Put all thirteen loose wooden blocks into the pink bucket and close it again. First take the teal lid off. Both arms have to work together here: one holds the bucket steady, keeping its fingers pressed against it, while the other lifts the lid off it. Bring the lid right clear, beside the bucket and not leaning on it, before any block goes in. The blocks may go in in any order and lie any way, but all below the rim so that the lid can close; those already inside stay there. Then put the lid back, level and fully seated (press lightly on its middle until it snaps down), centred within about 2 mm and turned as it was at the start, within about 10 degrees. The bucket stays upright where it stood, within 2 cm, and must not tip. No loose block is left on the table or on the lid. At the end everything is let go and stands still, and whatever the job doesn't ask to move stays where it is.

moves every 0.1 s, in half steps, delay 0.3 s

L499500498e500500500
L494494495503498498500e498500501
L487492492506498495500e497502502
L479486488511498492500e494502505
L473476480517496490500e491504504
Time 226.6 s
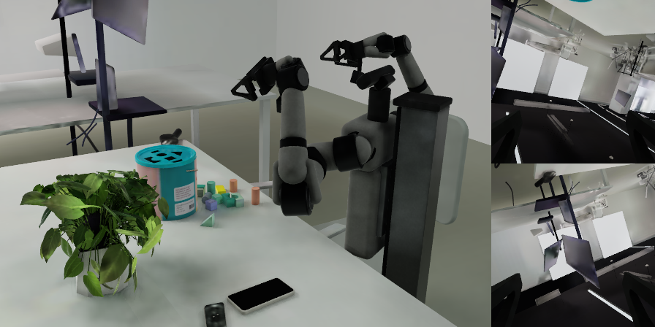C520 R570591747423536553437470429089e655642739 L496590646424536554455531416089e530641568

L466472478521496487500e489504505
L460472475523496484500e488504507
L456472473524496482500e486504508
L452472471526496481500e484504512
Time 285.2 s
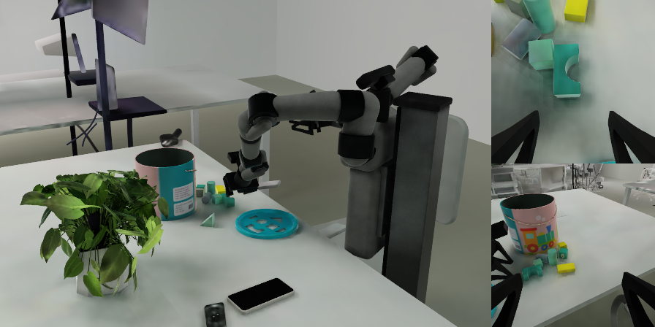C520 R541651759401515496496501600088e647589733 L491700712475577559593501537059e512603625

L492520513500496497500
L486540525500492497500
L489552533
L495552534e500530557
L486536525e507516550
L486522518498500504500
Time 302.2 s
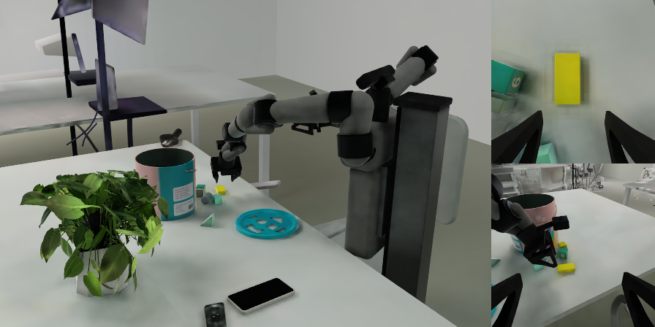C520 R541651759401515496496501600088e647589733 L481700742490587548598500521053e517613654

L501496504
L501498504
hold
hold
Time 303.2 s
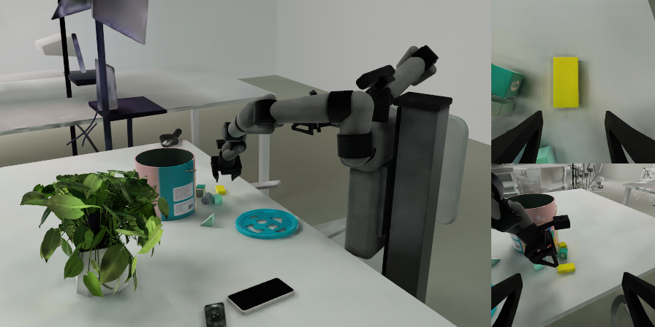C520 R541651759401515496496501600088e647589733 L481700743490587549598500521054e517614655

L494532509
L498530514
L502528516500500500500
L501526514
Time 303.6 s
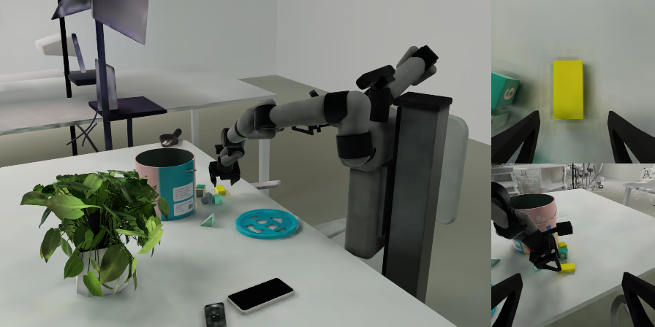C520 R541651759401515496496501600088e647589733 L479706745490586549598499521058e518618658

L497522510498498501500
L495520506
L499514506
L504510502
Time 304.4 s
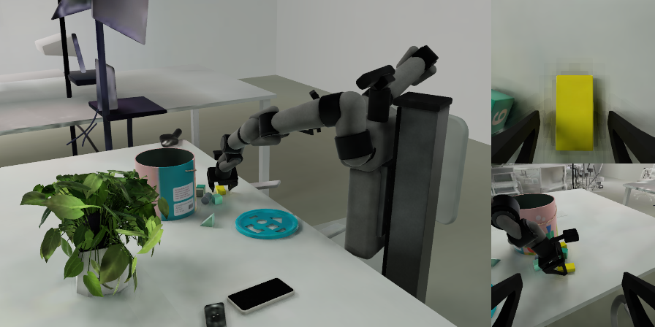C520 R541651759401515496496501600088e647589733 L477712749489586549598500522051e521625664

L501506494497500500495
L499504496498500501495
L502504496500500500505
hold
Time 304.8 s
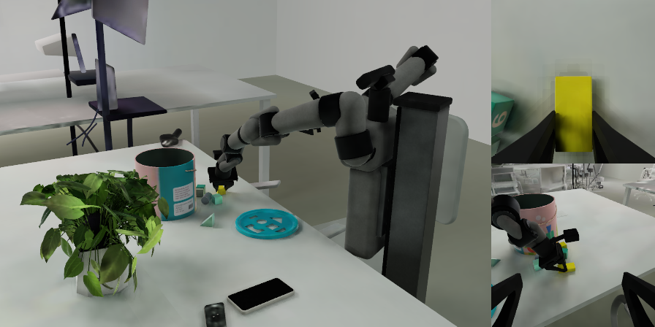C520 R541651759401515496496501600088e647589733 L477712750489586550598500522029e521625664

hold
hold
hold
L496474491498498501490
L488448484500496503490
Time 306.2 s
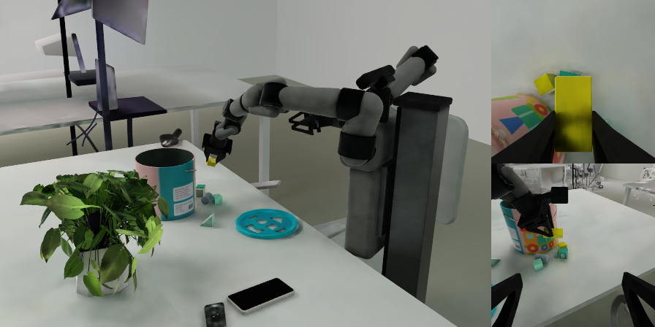C520 R541651759401515496496501600088e647589733 L468679739471587541595531501029e523600654

L404428444494512512490e488486464
L389468440e472514471
L387496444504498499490
L406552460
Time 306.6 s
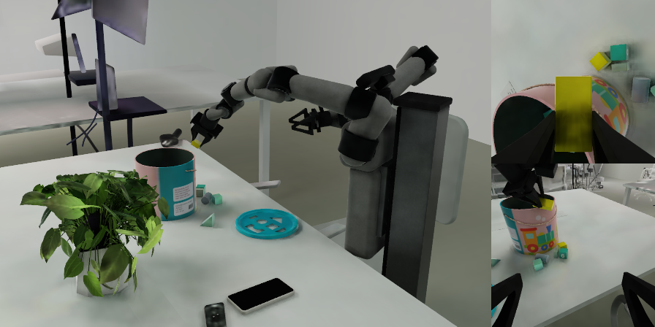C520 R541651759401515496496501600088e647589733 L458662733459583537584551481029e528590650

L418584473502502499490
L442604478
L460610482
L473590487
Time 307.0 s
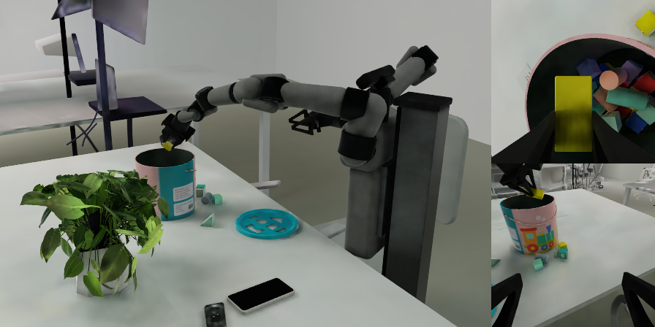C520 R541651759401515496496501600088e647589733 L434660720456582538583553481029e521596647

L479574488
L477546499
L473526507504500502490
L489512513503500500514
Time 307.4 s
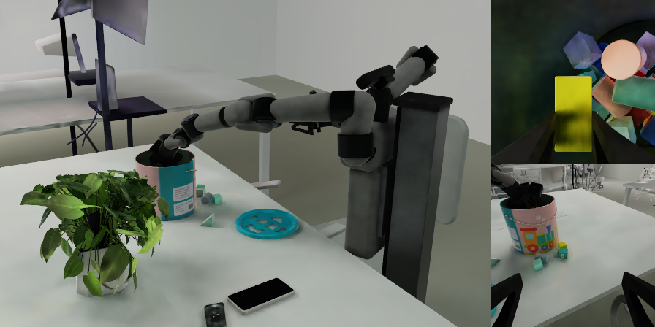C520 R541651759401515496496501600088e647589733 L424681714458583537583551480029e516611651

L505508514500502500512
L498490504501502502509
L486476491501498504500e492486486
L488466487e487472472
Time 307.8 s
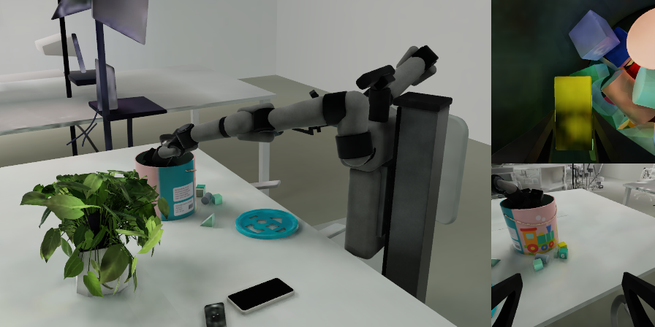C520 R541651759401515496496501600088e647589733 L419688713456581537583553482035e516620656

L494460485
L499454496502500506500
L504454499
L518432511
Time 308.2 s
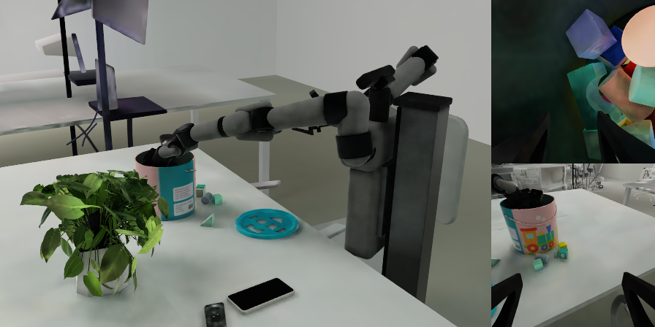C520 R541651759401515496496501600088e647589733 L419686712456582537583553482039e515618654

L526406518503500500500
L541382509505500504515
L557378490504500505515
L560406476501500504508
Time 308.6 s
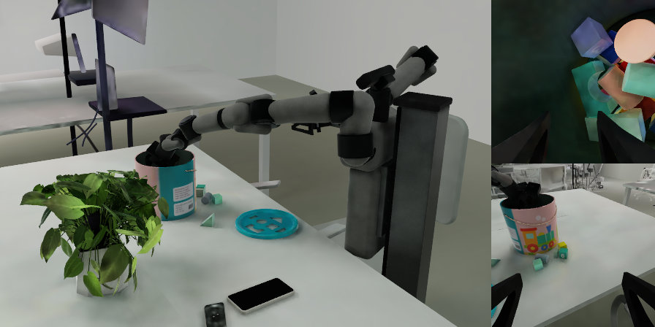C520 R541651759401515496496501600088e647589733 L422678712456582537583553482039e515610647

L556428474501500502500
L532462486
L506482495
L496490498
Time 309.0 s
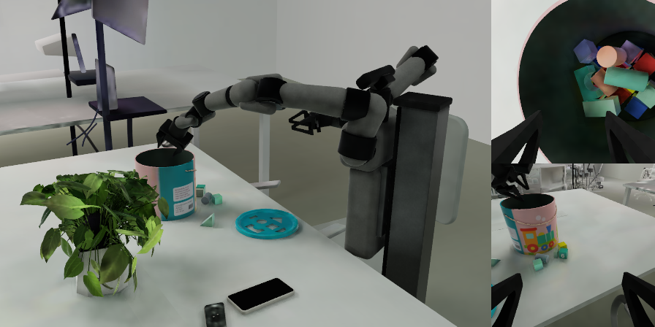C520 R541651759401515496496501600088e647589733 L433662712456581538583553482053e519595638

L497492500
L496492501
L496492501
L498494501
L498494501
L498494501
L498496501
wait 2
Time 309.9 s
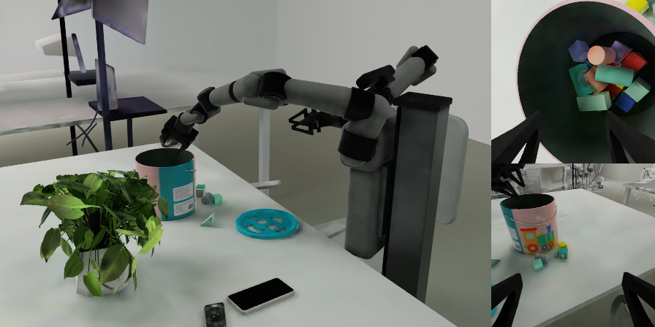C520 R541651759401515496496501600088e647589733 L438658710457582538583553481053e521591635

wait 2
L528488507495506504500
L555478514489514505500
L586486534476536508500
L601504543467552509500
L592528537463556507500
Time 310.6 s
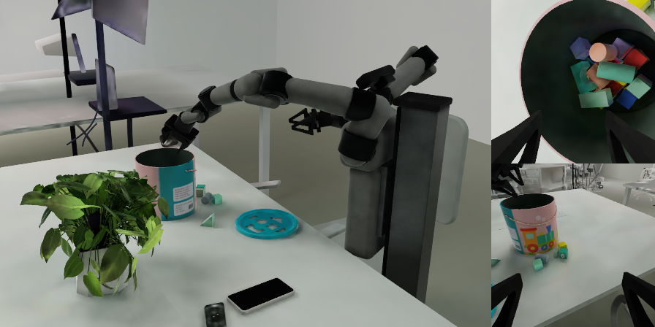C520 R541651759401515496496501600088e647589733 L440657710455581537581554479053e522589634

L578540532463556507500
L557550520463552507511
L550560518464550504511
L547562520465552506507
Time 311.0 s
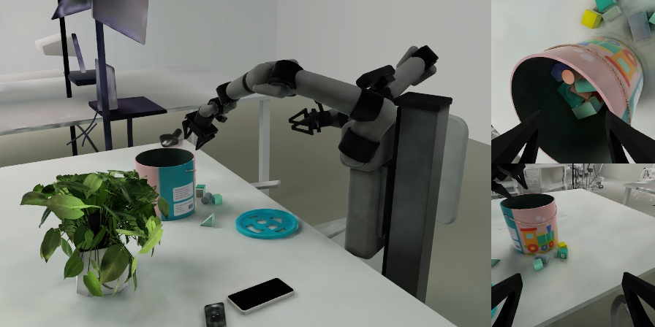C520 R541651759401515496496501600088e647589733 L456657717461586534564552444053e528584636

L543564518465552506500
L539572513462550505500
L542574517463550507500e486534535
L544584520465552506500e483542537
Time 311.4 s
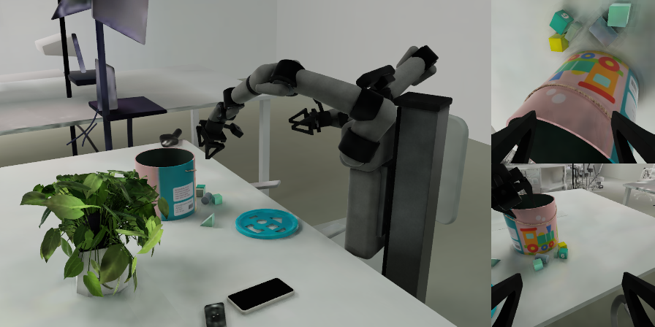C520 R541651759401515496496501600088e647589733 L465666721466590527539540417064e529584641

L544590523468552504500
L530594520471548504500
L516594515472542503500
L497580510482524503500
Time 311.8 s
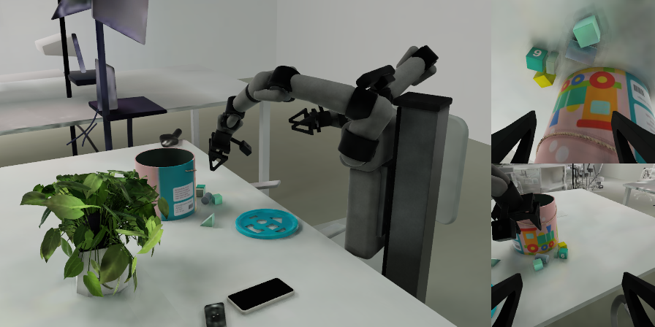C520 R541651759401515496496501600088e647589733 L472681725468593515499516401064e527591649

L486562508493508500500
L491536504
L501518502
L508508501
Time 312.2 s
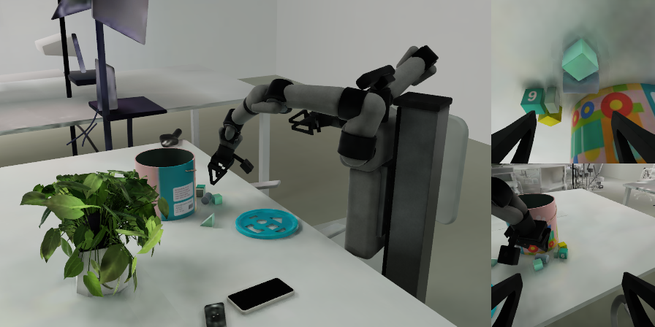C520 R541651759401515496496501600088e647589733 L473695727467594509476501403064e525601658

L507506502
L506506501
L506504501e492502493
L506504501
L499504496
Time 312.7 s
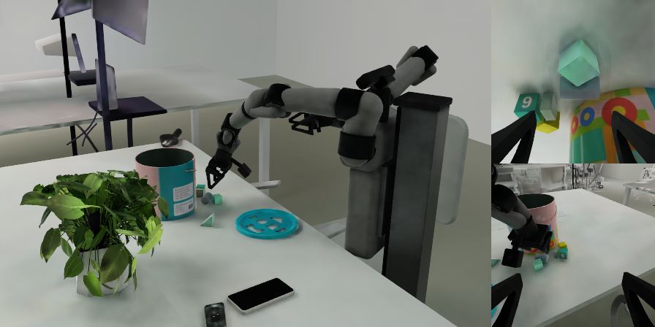C520 R541651759401515496496501600088e647589733 L471698727467594508476500403064e525605659

L496504491
L499502496
hold
hold
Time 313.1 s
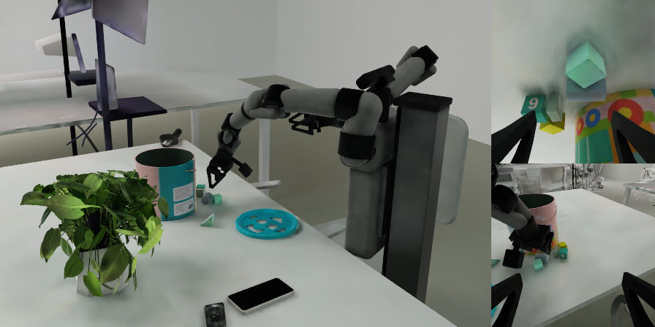C520 R541651759401515496496501600088e647589733 L472698729468594509475501403064e524605659

hold
hold
L490522497500502500500
L483546490
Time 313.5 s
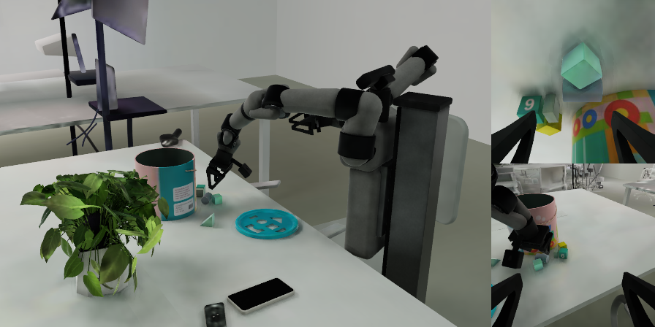C520 R541651759401515496496501600088e647589733 L472699728468594508476500403064e524605658

L475562493
L474562502
L483546507
L493532510
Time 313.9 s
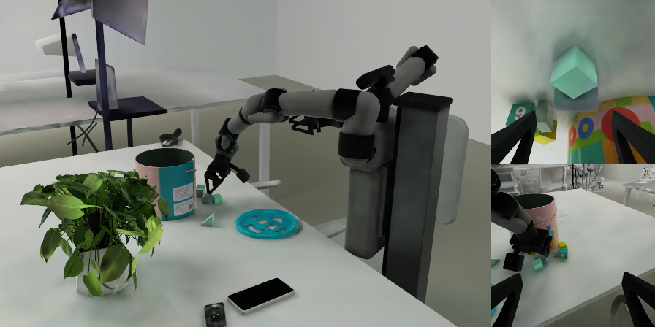C520 R541651759401515496496501600088e647589733 L469704726467594507476499403064e523609659

L498514514
L500506510
L506504508503502500475
L503500508503502500475
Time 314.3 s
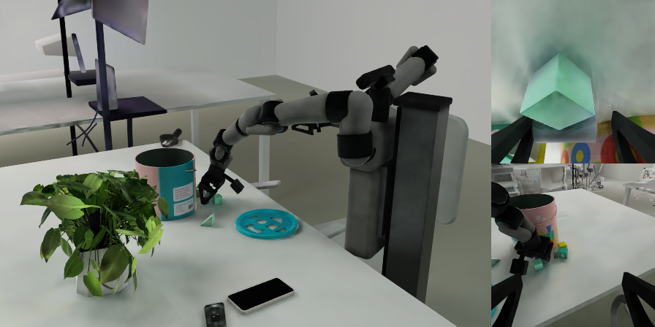C520 R541651759401515496496501600088e647589733 L465712726467594507476498403064e522617661

L500498507503500500486
L502498506503502500495
L502498506502502499495
L501498504502500499495
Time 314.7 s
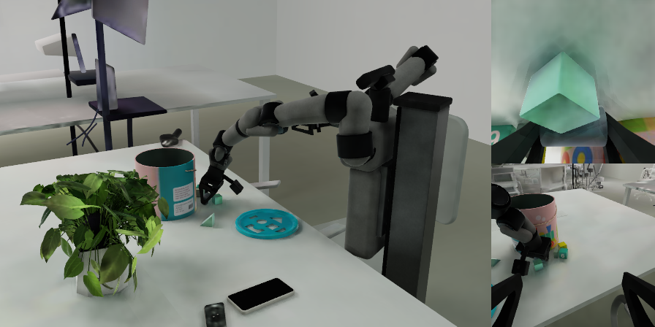C520 R541651759401515496496501600088e647589733 L464713726467594507476499403044e522619662

L504500502500502500505
hold
hold
hold
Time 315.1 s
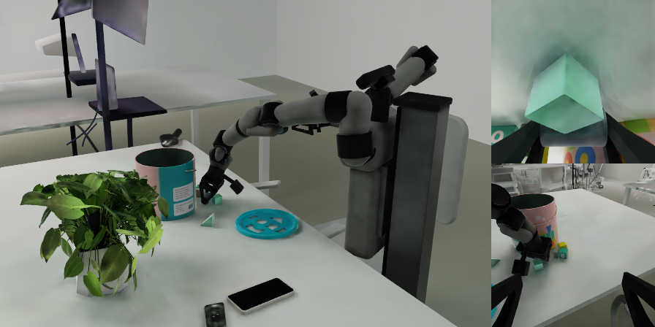C520 R541651759401515496496501600088e647589733 L464713727467594508475500403044e522619662

L488492494501498502490
L478484486501496504490
L479466485501496504490
L485450489
L494420499502494503490
L501400502506490501490
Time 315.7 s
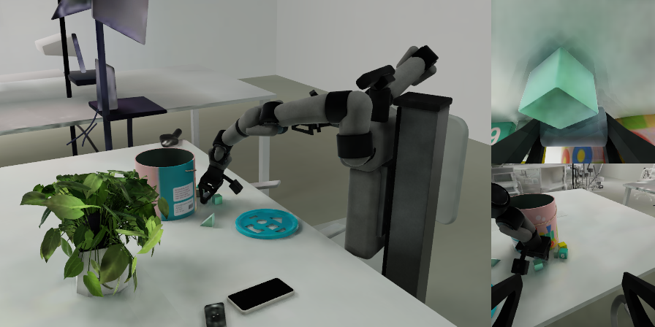C520 R541651759401515496496501600088e647589733 L463712726466594508476500403044e522617661

L504396505516472498490
L500400507526454496490
L503418508530448493490
L504428512531448495490
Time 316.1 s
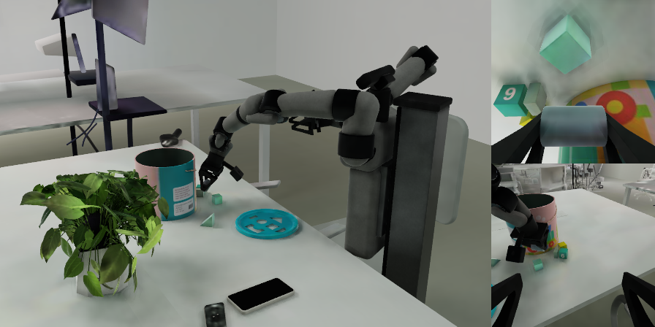C520 R541651759401515496496501600088e647589733 L464698726466594510481504402044e522607657

L501438509531448495490
L501442509531448492490e499472471
L499442508531446492490
L495444506532444494490
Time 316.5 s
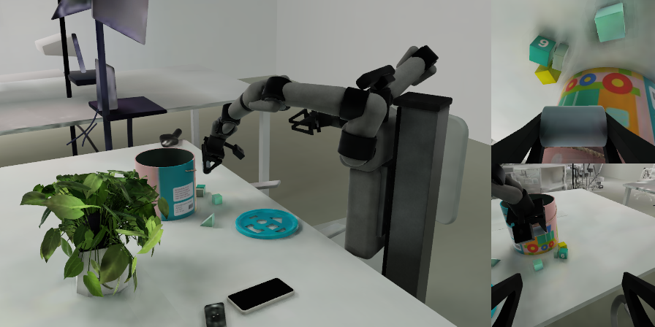C520 R541651759401515496496501600088e647589733 L465683729465592518518525405044e523597651

L490446503532444494490
L484444502532444494490
L474444494532442494490
L471444491532442494490
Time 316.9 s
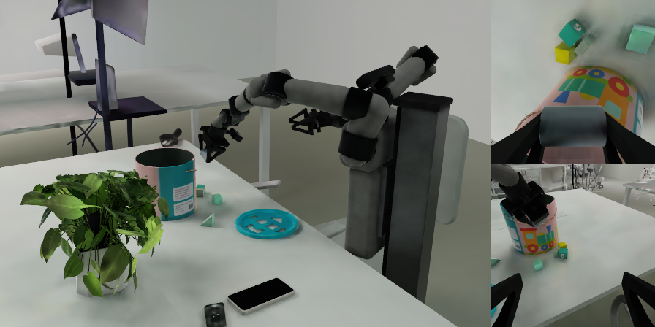C520 R541651759401515496496501600088e647589733 L465673730462589523554542427044e524593648

L454450481525450494490
L436456473520456493490
L406486460510474497490
L398516458502492499490
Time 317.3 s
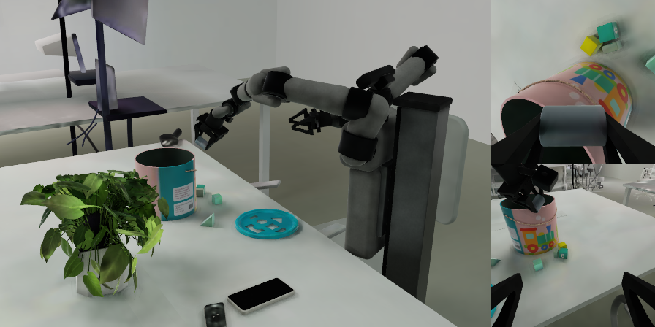C520 R541651759401515496496501600088e647589733 L461661731455585527578552464044e523592647

L397562454
L400588454
L423606459
L437608462502502496490e469572505
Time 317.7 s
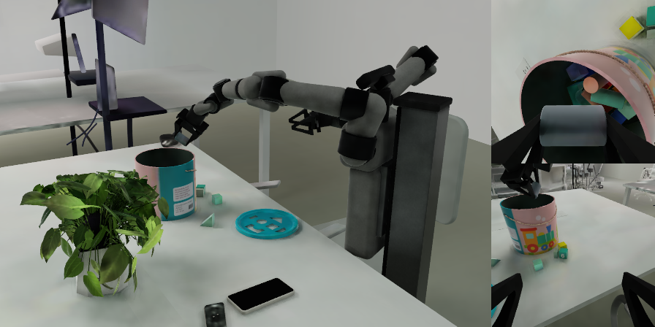C520 R541651759401515496496501600088e647589733 L441658723451583526582554480044e521597648

L458596469e475564503
L469588471
L471560484
L474538502
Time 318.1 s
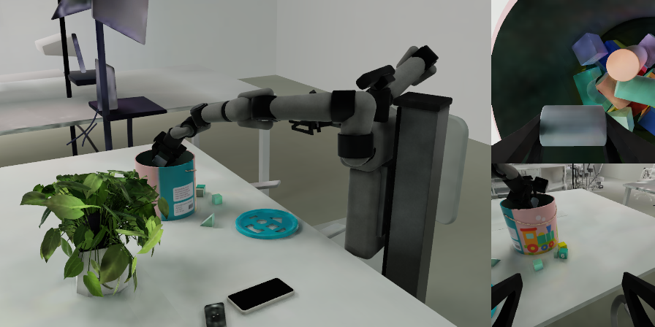C520 R541651759401515496496501600088e647589733 L425677715452584526582553480044e515609650

L490520507500500497514
L507516510499500496513
L499500496500498500510
L488484484e492492486
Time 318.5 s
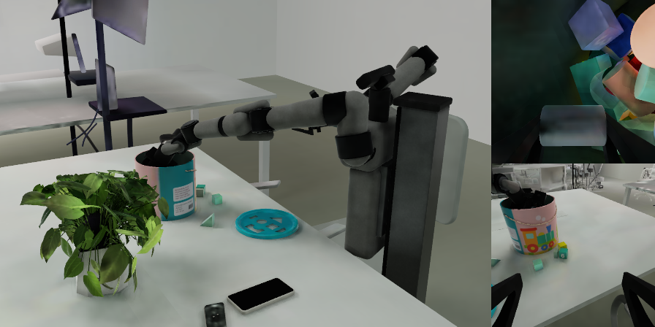C520 R541651759401515496496501600088e647589733 L418687711450583526582555481044e514618655

L488474474500496503500
L494466475500494503500
L507454492
L511444502
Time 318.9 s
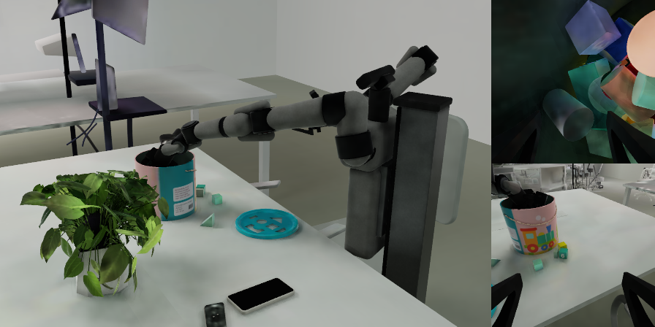C520 R541651759401515496496501600088e647589733 L418687711451583525582554481055e515618655

L523420508
L532404506
L539398496
L544402483
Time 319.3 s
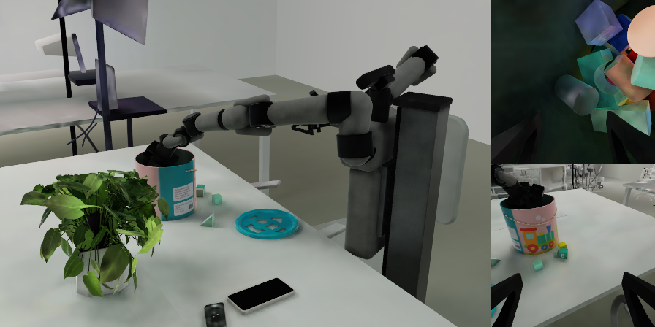C520 R541651759401515496496501600088e647589733 L420681710450583524582554482055e514613650

L546430474
L542448477502500499500
L525474487
L506488491
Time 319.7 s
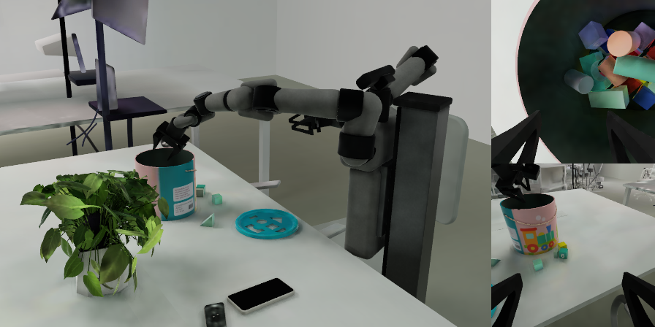C520 R541651759401515496496501600088e647589733 L430662710450583525582554482055e516599642

L500496493
L498498494
L499498496
L499498496
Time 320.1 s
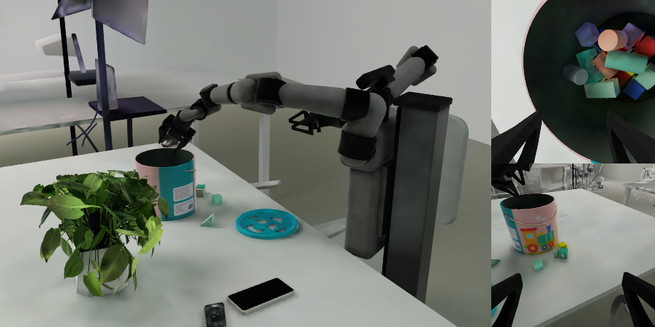C520 R541651759401515496496501600088e647589733 L435658709451583526582554481055e518594637

L499498496
L500498497
L500498500
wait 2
L530488503504496499500
